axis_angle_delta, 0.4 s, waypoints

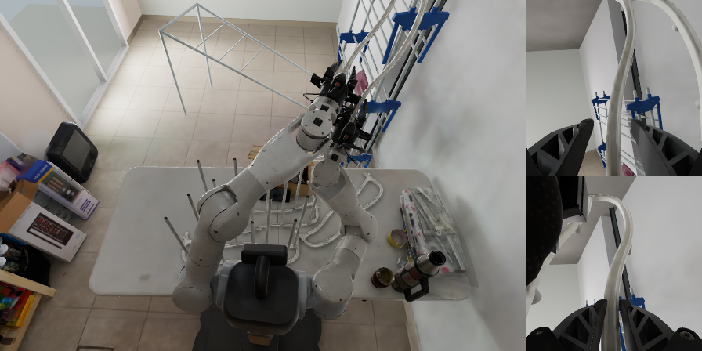R 492 -268 790, 79 -41 46, -37 -91 -17, 14. L 542 -209 875, 89 -42 16, -39 -90 -19, 35. Camera -193 -2 1379, 56 2 -83, 6 -100 1

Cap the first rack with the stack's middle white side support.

right position: 0.0 0.0 0.0; gripper: 0.0
left position: 0.7 -0.5 -0.5; rotation: 0.95 0.30 -0.03 0.1; gripper: 3.6
